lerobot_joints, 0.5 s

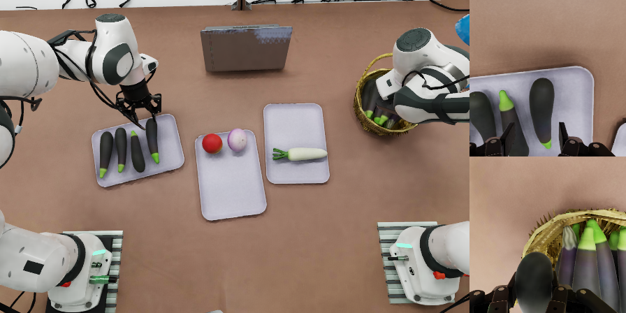R joints 11 0 1 -144 -35 130 -105, 418 -527 135, -7 -44 -89, 58 71 -40, 40. L joints -17 16 -3 -126 -7 123 -23, 430 336 94, -31 0 -95, 11 -99 -3, 56. Camera -28 45 1025, 32 0 -95, -2 -100 0
{"right_j1.pos": 10.9, "right_j2.pos": -0.1, "right_j3.pos": 0.8, "right_j4.pos": -144.2, "right_j5.pos": -35.0, "right_j6.pos": 129.9, "right_j7.pos": -104.9, "right_grip.pos": 46, "left_j1.pos": -16.7, "left_j2.pos": 16.1, "left_j3.pos": -3.1, "left_j4.pos": -125.8, "left_j5.pos": -7.3, "left_j6.pos": 123.2, "left_j7.pos": -22.8, "left_grip.pos": 63}

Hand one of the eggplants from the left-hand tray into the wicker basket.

{"right_j1.pos": 10.0, "right_j2.pos": 5.3, "right_j3.pos": -0.5, "right_j4.pos": -143.7, "right_j5.pos": -39.9, "right_j6.pos": 134.3, "right_j7.pos": -100.3, "right_grip.pos": 59, "left_j1.pos": -16.4, "left_j2.pos": 14.2, "left_j3.pos": -2.7, "left_j4.pos": -127.2, "left_j5.pos": -9.0, "left_j6.pos": 124.2, "left_j7.pos": -21.4, "left_grip.pos": 64}
